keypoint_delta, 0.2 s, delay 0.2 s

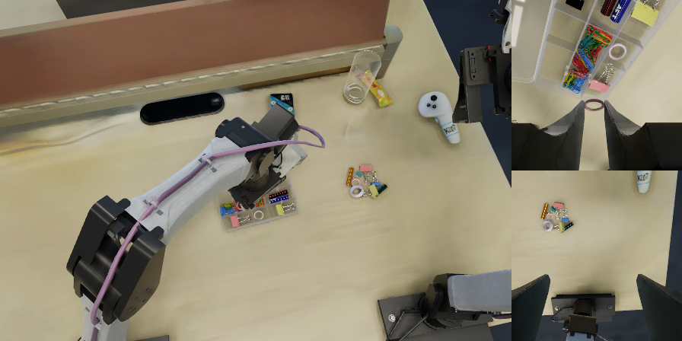R 355 551 328, -6 90 44, 99 0 13, 87. L -24 792 260, 8 99 7, 65 0 -76, 19. Camera 868, 0 92 38, 100 0 0

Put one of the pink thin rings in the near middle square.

R500500500500500500500500500 L533525496494500505511501490
